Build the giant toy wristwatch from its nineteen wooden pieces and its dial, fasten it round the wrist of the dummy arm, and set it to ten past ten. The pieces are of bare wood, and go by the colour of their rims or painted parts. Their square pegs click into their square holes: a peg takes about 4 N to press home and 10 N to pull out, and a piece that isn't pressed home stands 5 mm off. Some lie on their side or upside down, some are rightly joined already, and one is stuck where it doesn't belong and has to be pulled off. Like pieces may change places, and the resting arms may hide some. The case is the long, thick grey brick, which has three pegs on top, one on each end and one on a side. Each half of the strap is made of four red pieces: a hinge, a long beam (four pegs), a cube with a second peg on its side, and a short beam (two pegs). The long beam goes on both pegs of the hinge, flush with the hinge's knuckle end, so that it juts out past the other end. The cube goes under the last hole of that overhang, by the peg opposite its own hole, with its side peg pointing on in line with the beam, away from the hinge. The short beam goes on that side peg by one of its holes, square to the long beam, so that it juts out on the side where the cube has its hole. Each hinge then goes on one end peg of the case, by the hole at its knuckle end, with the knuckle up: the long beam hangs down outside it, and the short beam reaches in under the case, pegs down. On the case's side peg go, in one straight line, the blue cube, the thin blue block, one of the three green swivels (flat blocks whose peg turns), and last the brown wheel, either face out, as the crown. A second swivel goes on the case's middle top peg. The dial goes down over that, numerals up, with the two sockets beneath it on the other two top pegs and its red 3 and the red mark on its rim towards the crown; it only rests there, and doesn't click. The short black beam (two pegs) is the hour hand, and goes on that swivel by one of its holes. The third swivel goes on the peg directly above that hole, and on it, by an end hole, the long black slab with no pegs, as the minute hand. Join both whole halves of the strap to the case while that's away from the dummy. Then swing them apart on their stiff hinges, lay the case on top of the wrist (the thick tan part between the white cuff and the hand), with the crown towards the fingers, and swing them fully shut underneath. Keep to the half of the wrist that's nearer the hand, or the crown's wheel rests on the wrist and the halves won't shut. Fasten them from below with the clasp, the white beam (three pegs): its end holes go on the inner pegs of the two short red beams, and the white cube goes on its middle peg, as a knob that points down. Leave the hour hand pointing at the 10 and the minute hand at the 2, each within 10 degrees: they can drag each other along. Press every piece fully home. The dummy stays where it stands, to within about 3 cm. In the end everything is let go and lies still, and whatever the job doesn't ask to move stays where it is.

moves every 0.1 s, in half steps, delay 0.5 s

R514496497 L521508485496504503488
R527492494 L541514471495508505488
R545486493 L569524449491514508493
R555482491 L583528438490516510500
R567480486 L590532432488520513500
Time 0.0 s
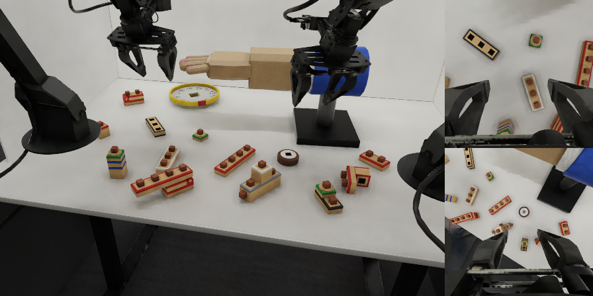C531 R547573417480594528594511533068 L465569443520593531412503547068

R572478483 L592534432489520515500
R576476482 L595528437490520512500
R576476482 L598524439490518512500
R576478482 L600524439490518512500
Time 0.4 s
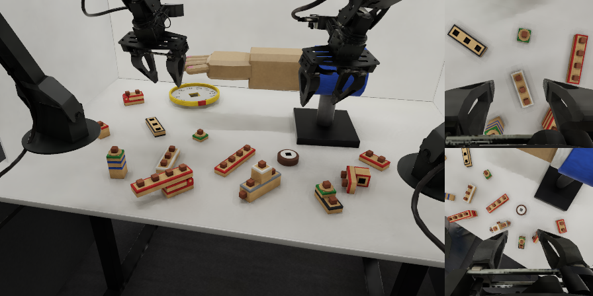C531 R554572416480594528594510533068 L475573436518595525414503551057

R574478483 L602524438490518510500
R566480484 L601526436490518510500
R559478488 L601524434489518508500
R546478495 L599528437489516508500
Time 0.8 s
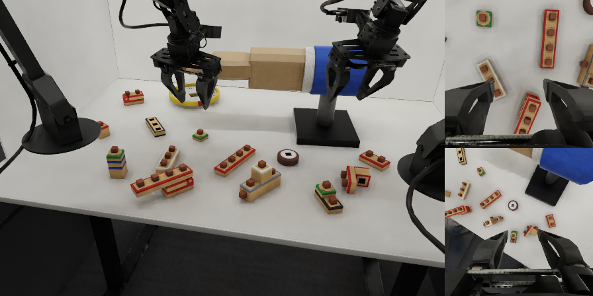C531 R569568413480594528594510533068 L493580421511599513421500561057

R537478501 L598530439489516508500
R522482506 L575538456493512506500
R510486508 L553542471495508503500
R504486509 L532524489
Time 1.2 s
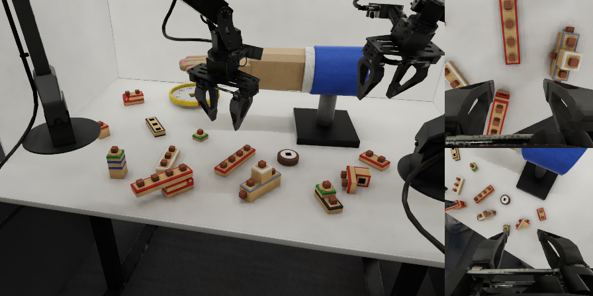C531 R579566409480594526594511533068 L507586411505600506427499569057

R502488510 L520504500
R502490508 L513492501
R502488508 L511488504
R501492506 L511488502
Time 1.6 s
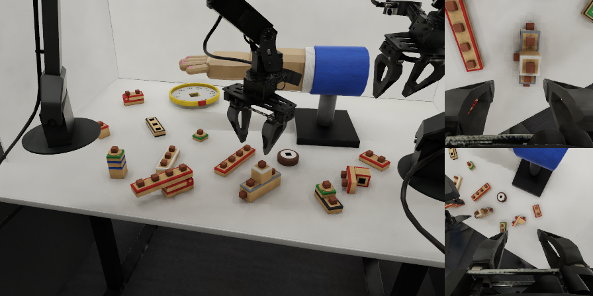C531 R583565408479594526594512532068 L520595401498600499433499575057

R501494504 L511488502
R500496502 L509490502
L505490503
L502492502
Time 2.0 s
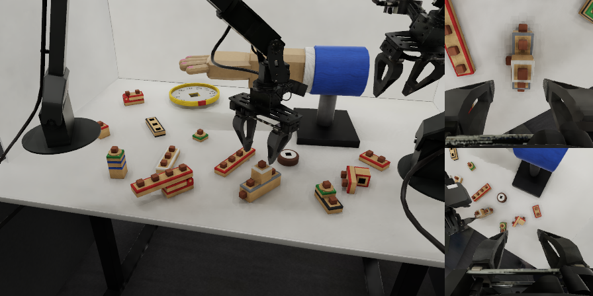C531 R584564409479594527594511533068 L520596401498600499433499575057

L504492501
L502494500
L502496502
hold
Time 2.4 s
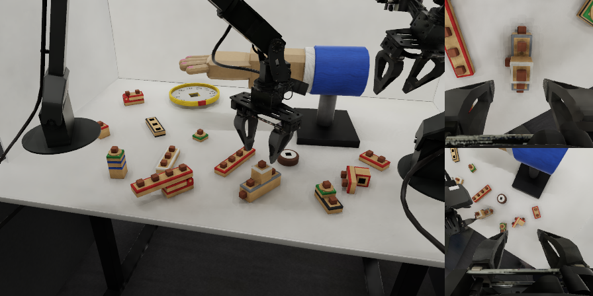C531 R584564409479594528594511533068 L521596401499600499433500575057

hold
hold
L500518498
L500536498
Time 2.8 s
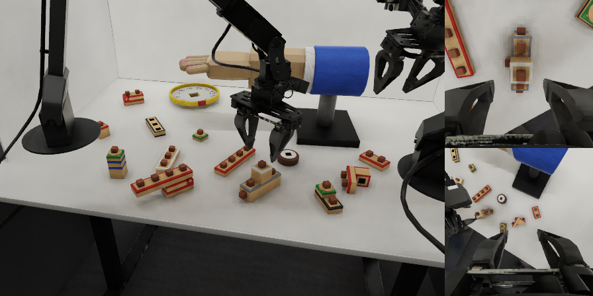C531 R584563409479594528594511533068 L521595401500600500433500575057

L500544498
L491540498
L487538497
L487538495
L487536497
L485534495
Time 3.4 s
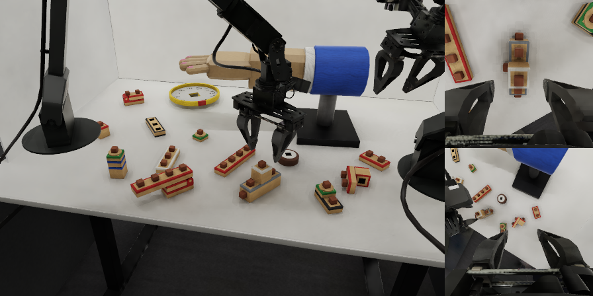C531 R584563409479594528594511533068 L524597402503600501433501575057

L485532497
L485532495
L485530495
L485530495
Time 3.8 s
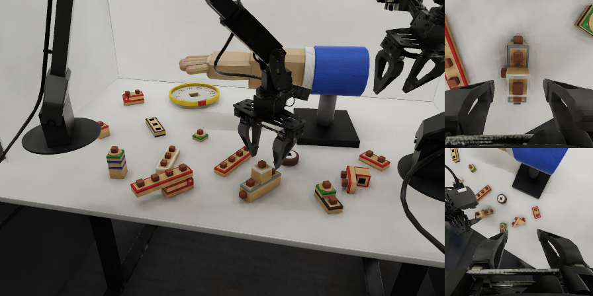C531 R584563409479594528594511533068 L524601402503600501433501575057

L485526495
L485522495
L485518495
L485518495
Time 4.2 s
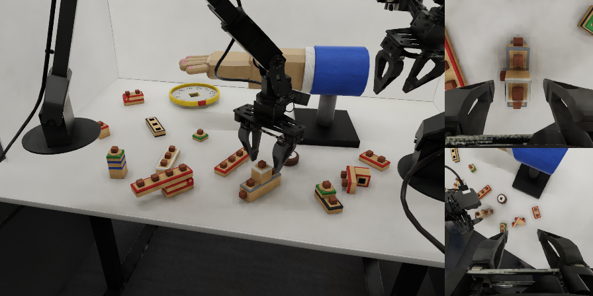C531 R584563409479594528594511533068 L524603402503600501433501575057

L485516495
L485516495
L489512496
L493508497498500502460
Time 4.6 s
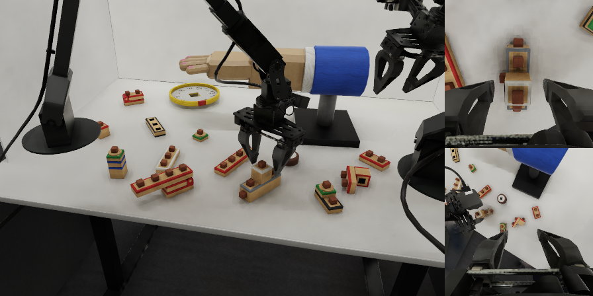C531 R584563409479594528594511533068 L524604402503600501433501575057

L496504499500500500460
L498500500500502500460
L498500500500502500470
L500500498500502500470
L498502498500500500470
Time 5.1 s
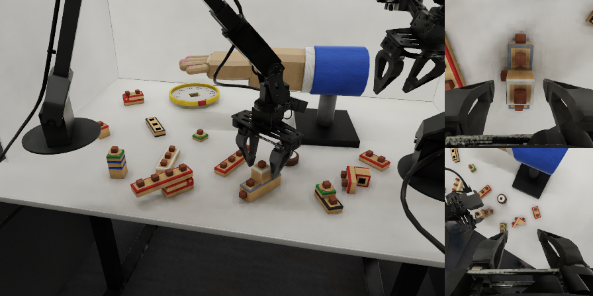C531 R584563409479594528594511533068 L522606401500600500433500574044

hold
hold
hold
hold
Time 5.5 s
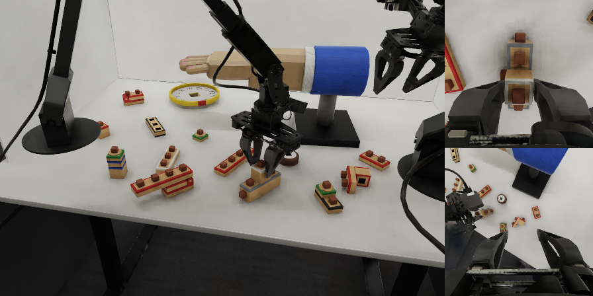C531 R584563409479594528594511533068 L522606401501600500433500575031

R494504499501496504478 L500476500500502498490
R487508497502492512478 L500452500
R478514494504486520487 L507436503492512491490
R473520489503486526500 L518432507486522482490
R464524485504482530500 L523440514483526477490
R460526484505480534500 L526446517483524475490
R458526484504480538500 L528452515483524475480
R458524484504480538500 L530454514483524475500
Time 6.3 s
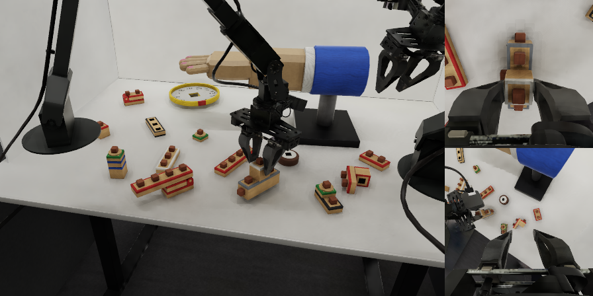C531 R582564410473592529591514539047 L521602400500600498437502578031

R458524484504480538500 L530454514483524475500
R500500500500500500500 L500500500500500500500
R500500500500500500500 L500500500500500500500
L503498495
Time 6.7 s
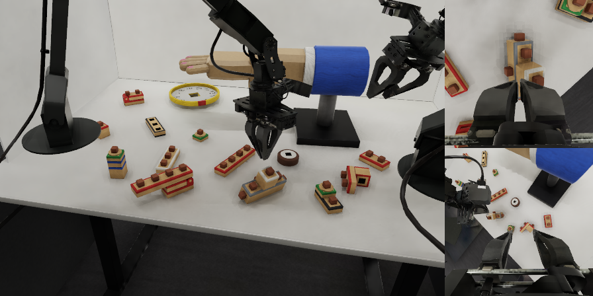C531 R576567408454584528581527552047 L523595401510598485454518587000

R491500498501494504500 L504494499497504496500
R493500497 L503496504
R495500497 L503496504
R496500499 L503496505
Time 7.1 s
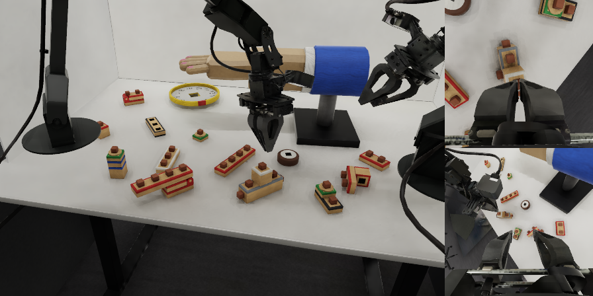C531 R574569408446580527576533556047 L524593402513597480461524589000

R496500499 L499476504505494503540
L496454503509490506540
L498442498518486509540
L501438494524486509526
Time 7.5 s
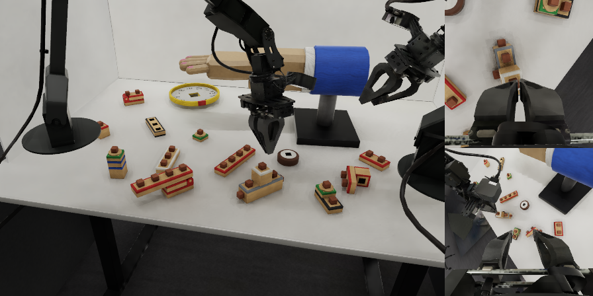C531 R574569407444579526574533558047 L525593401513597478463525590000

L502476491527486511513
L501512494525486513505
L504536497518490509500
L502552500511494506500
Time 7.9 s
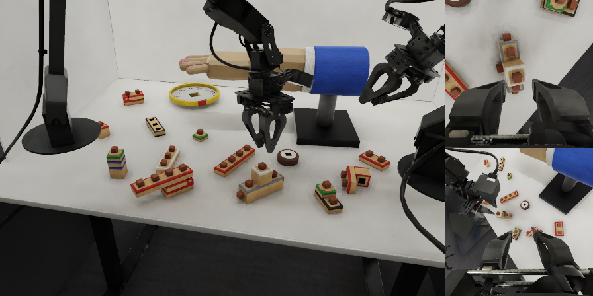C531 R573569407444579526574534558047 L523589401509598483456519588043

L502538500507498503500
L500520498
L500506498
hold
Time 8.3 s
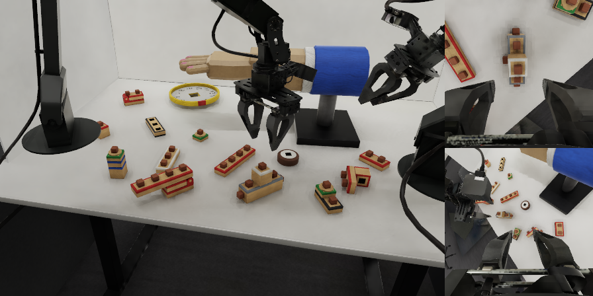C531 R573569407444579526574534558047 L522589400502600497447504585056

hold
L502502498
hold
L500504498
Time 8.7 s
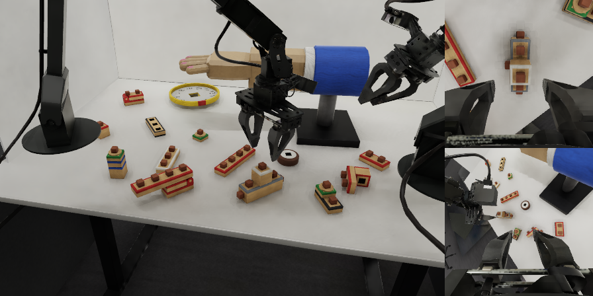C531 R573569407444578526574534558047 L522594400501600500446501584056

hold
hold
hold
L498520498
L497534496
